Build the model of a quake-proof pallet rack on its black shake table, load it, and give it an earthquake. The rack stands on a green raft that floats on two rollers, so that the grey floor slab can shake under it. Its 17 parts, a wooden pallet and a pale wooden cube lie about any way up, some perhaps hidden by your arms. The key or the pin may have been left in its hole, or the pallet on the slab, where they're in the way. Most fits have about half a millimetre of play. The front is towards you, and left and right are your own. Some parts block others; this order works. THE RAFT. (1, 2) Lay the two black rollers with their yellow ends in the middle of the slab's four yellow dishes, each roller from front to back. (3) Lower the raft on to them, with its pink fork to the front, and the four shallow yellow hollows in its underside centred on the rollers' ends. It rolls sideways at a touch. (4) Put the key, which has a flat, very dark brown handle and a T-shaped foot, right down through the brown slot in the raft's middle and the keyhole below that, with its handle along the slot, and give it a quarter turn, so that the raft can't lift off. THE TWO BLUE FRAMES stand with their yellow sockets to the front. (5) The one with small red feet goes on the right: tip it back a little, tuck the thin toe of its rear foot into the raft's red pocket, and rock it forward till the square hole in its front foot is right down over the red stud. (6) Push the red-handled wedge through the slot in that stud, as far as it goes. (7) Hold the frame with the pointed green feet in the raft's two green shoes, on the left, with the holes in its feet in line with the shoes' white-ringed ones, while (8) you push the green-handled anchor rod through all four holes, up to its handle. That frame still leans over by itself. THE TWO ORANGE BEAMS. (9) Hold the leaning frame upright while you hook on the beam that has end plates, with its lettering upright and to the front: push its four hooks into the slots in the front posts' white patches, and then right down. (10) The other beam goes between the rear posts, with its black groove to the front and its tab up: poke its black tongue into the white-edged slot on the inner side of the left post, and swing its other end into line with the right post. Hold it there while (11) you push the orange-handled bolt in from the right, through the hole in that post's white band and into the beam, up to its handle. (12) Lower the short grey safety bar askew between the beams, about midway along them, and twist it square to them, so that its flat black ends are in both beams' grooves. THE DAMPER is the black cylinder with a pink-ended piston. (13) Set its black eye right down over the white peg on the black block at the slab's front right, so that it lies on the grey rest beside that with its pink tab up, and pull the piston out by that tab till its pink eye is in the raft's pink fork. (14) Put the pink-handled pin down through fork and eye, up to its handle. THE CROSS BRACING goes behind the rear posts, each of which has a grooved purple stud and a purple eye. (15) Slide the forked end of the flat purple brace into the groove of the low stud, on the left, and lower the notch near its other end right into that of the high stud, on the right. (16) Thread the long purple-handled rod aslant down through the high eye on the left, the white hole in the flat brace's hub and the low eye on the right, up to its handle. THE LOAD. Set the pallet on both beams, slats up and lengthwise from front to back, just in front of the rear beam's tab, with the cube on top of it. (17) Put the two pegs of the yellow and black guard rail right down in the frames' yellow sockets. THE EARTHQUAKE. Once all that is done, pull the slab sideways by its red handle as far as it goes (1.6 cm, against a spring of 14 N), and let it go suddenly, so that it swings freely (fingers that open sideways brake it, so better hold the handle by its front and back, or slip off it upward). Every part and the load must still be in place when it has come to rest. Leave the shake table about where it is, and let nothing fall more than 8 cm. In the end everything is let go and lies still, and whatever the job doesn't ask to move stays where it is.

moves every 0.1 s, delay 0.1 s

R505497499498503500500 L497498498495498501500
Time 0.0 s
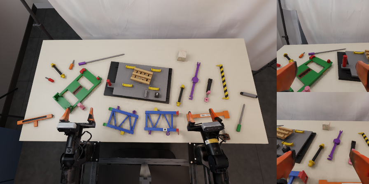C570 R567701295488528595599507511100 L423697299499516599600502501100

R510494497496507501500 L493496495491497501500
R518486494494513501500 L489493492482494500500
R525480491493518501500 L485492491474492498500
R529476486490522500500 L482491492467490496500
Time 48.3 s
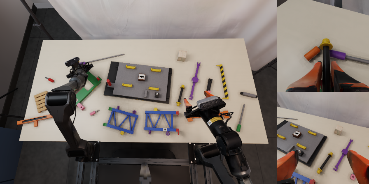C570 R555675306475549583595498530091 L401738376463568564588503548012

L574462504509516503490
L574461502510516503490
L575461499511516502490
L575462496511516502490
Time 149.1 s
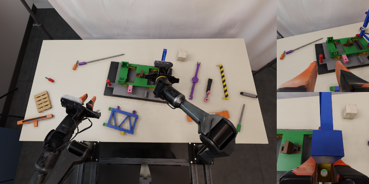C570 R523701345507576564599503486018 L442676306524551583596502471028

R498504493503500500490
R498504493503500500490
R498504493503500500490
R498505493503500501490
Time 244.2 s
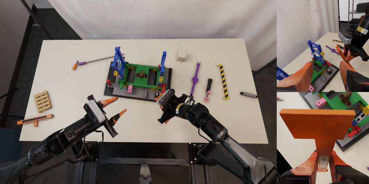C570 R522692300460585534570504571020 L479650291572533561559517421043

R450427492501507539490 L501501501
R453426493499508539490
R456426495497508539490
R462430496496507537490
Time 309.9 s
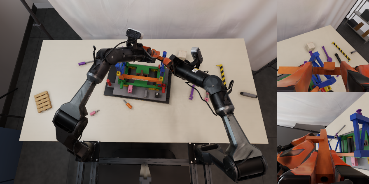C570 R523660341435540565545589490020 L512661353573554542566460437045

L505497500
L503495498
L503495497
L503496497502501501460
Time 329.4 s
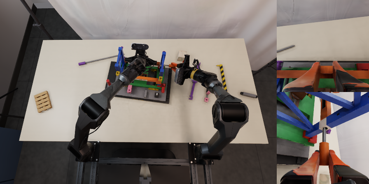C570 R540712363438552559510431572017 L498707372507577563599501488018

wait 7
R497499502501499500490
R494498502
R492498503502498500490
R494499502
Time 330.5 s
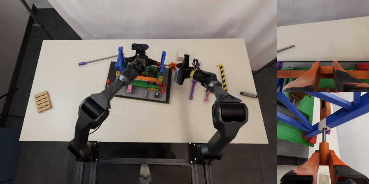C570 R540712363438552559510431572017 L498707372507577564599501488018

R495501501503499499490
R495503499504499499490
R496505497504499498490
R495504497505499499490
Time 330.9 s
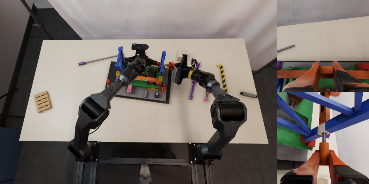C570 R537712364438550560510429570017 L498707372507577563599501488018

R494504497506499499490
R492503497507499499490
R491501497507498499490
R491501497506498500490
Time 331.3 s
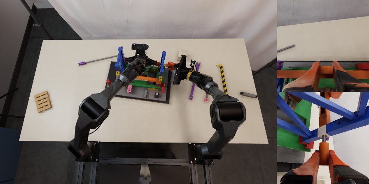C570 R536712364439546564509424564017 L498707372507577563599501488018

R491501497506498500490
R491501497507498500490
R490501497508498499490
R490501498508498499490
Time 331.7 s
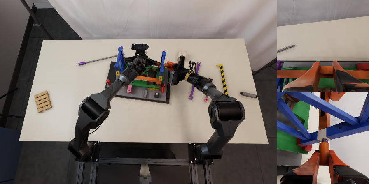C570 R534712364439543566509420560017 L498707372507577563599501488018

R490501498509498499490
R490501498509498499490
R492500500508499499490
R492499502507500499490
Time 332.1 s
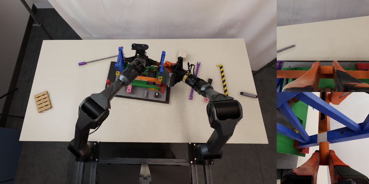C570 R532711365440537570507415551017 L498707372507577563599501488018

R493499502505500500490
R494500501503499500490
R494500501
R495500500
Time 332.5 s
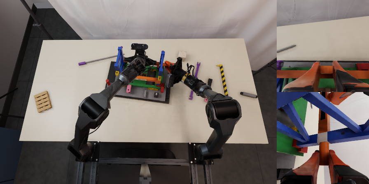C570 R531711365441535572506412548017 L497707372506577563599501488018

R495500500
R495500500
R495500500
R495500500
R498500500 L500499500
R501499501500500500490 L499499500
R501499501500500500514 L499499500500500500514
R499500500500500500514 L500499500500500500514
R499499500500500500511 L500499499500500500511
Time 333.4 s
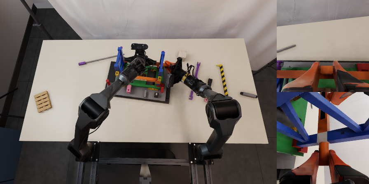C570 R531711365441536572506413548023 L497707372507577563599501489024

hold
hold
L498500499
L498500499
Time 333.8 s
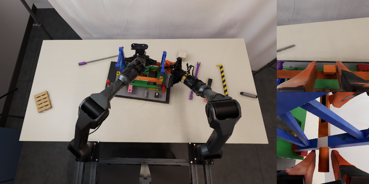C570 R531712365441536572506413548029 L498707372507577564599499489030

hold
hold
hold
hold
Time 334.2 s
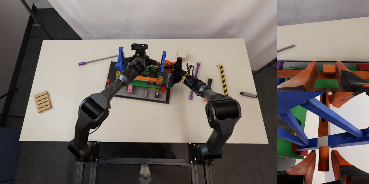C570 R531712365441536572506413548029 L498707372507577563599500489030

hold
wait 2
R503496495501499501500 L498494494500500501500
R506492489 L496490487499499501500
R512489481 L495481480
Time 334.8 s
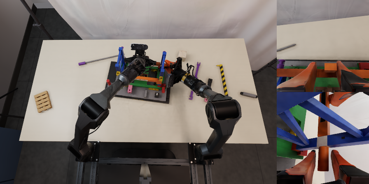C570 R532711365441535573507413548029 L497707371506578563599501489030

R516488475 L496473476
R520495479498502500500 L501475467498501500500
R521502484496505498500 L504479459496503501500
R522511499491512497537 L499482447494506502500
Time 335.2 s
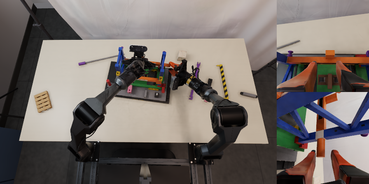C570 R537707359442535573507413548029 L495700363505579561599503489030

R524518512487518496537 L491483439493507503500
R531528519481526495523 L474480441493507502500
R535532521478531495505 L460479447494506501500
R539536516475533495500 L453478456497505498500
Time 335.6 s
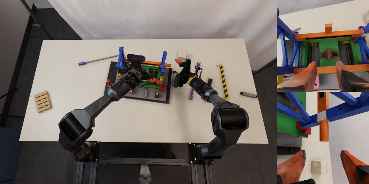C570 R545712363460548578514419557066 L491694344507583555598504481030

R542539511473535496500 L448479464500504495500
R545537503471535498500 L445480469503504494500
R545535497471535499500 L445480472506503493500
R544532489470535502500 L447480473510503492500
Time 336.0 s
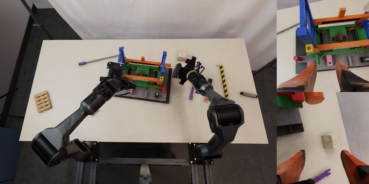C570 R558722367491570570537437568066 L472687330512584553597500477030

R545530484470535504500 L449480474513502492500
R541526478469534508500 L453480472517502493500
R536523474469534511500 L457480471519502494500
R527519473471529514500 L465481471520502495500
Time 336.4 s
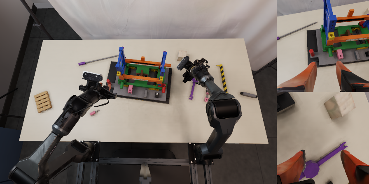C570 R571729364510589545567461563066 L454682320519575563597497475030

R520515473473524515500 L471482472521502496500
R513511477478519515500 L480486475519501497500
R508509481482516515500 L485488479517501498500
R506508484487511511500 L490491485513501499500
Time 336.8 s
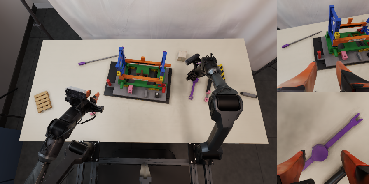C570 R578732358503598518587489547066 L444678310523560577596498472030

R506508486490508508500 L493492490511501501500
R504506490493504504500 L497494496507501500500
R502505493495501502500 L499495500504500499500
R501504495497500501500 L500495502
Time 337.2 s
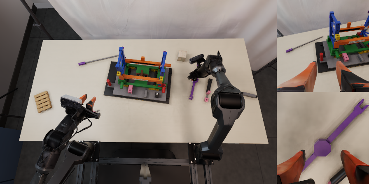C570 R580733356496599510592499539066 L441676306524552582596502471030

R501504496 L501495503
R501504496 L501495502
R502504496 L501495502
R501504496 L501496502
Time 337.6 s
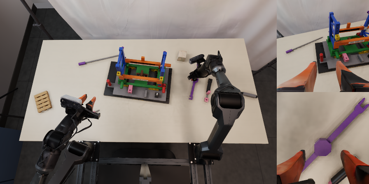C570 R579733355496599510592500539066 L441676306524552582596502471030

R501503497 L500497502
R500502498 L500498501
R500501498
hold
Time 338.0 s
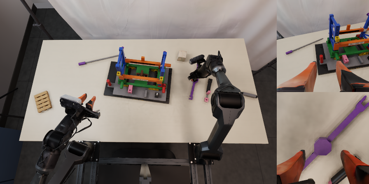C570 R580734355496600508592501539066 L441675306524550583596501471030

hold
R499510499
R497519498
R496526499499499500500
R496528502
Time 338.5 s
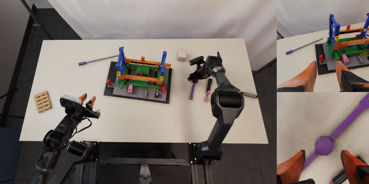C570 R580737353495600506592502539066 L441675306524550583596501471030

R498521505
R500515506501500500500
R500508505
R499503505
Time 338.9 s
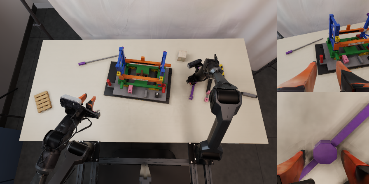C570 R580744353495600504592503539066 L441675306524550583596501471030

R499499506503500500500
R500498507503500500500
R500498506503500500460
R500498506503500499460
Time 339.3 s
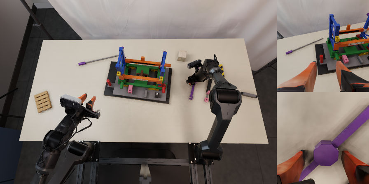C570 R579745353495600504592503539059 L441675306524550583596501471030

R500498505503500499460
R500499504502500500463
R500499502501500500464
R500499500500500500464
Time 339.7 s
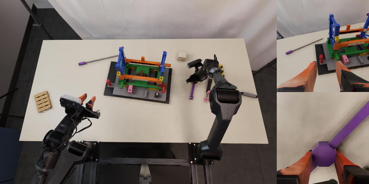C570 R580745354495600506592502539038 L441675306524550583596501471030

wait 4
R501486501500500499490
R503474502501501499490
R502463500
R499458496500501498490
R493462480496506496490
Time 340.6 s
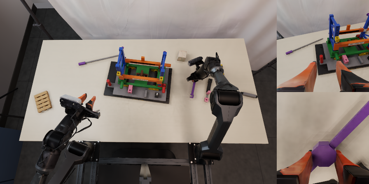C570 R579738355495600508592501539038 L441675306524550583596501471030

R486467466494511495490
R478471453493516493490
R473475445493518491490
R473478443495520490490
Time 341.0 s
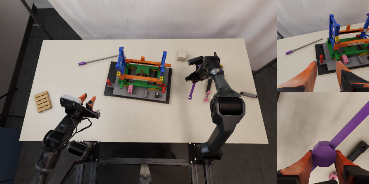C570 R574726346501600504596498527038 L441675306524550583596501471030

R474480443497522489490
R473484443500522490490
R474488444503523490490
R469494449507522492490
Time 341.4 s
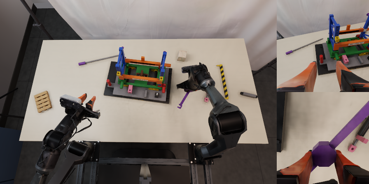C570 R563720328512599502599488506038 L441675306524550583596501471030

R465499454509522495490
R457507459509521500490
R450514463509521504490
R445523470507519507490
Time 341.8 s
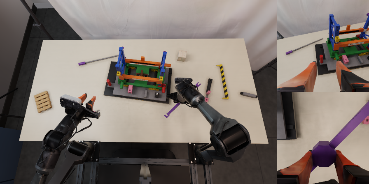C570 R550720313517598506597485482038 L441675306524550583596501471030

R444530475504519509490
R447532482502517510490
R451533485500516510490
R460529489499513508490
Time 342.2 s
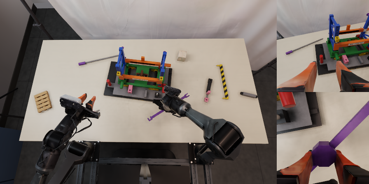C570 R531728306508599510593496463038 L441675306524550583596501471030

R467526492499512507490
R479522493498508504490
R487519494498506502490
R494513496498503501490
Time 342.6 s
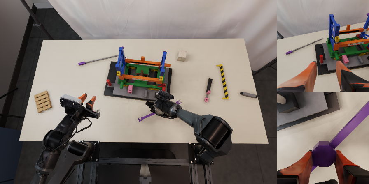C570 R521736303502600508588502453038 L441675306524550583596501471030

R498508497
R500505497
R501504497
R502504497
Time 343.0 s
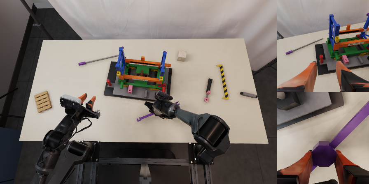C570 R520737303501600508587503451038 L441675306524550583596501471030

R502504497
R502504498
R501503498
R501502498
hold
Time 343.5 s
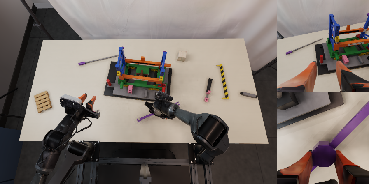C570 R520738302501600507587502451038 L441675306524550583596501471030

hold
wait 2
R503505499
R505511498499500499490
R505515498
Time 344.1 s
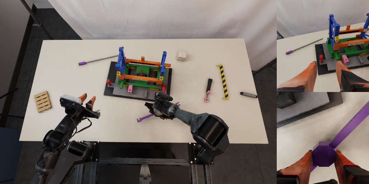C570 R521739302502600507587502451038 L441675306524550583596501471030

R503515500498500500490
R498511502
R495508504500501502490
R496504504
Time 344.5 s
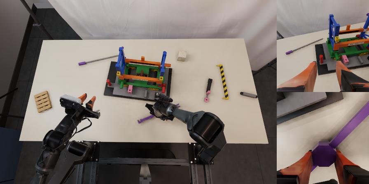C570 R521743301502600505587500451038 L441675306524550583596501471030

R496501504
R498499503
R499499502
R499499502
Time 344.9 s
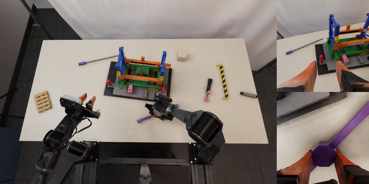C570 R520745301501600505587501450038 L441675306524550583596501471030

R499499503
R499499502
R499499502
R499499502
R499500502
R499500502
hold
R500499501501499500514
R500500500501499500514
R500500500500499500511
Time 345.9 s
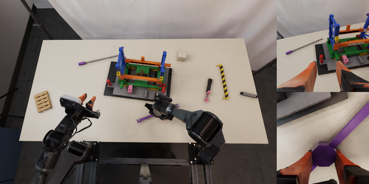C570 R520745302501600505586502450044 L441675306524550583596501471030

hold
hold
hold
hold
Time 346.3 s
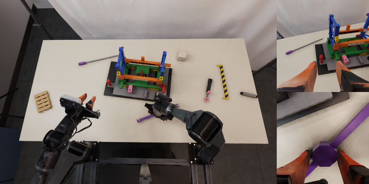C570 R520745302500600505587502450050 L441675306524550583596501471030

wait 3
R499489500 L505502502500504505535
R497478500501500501500 L510505505500508510535
R496467499 L519509507500516518521
R497460497 L526513508502521523500
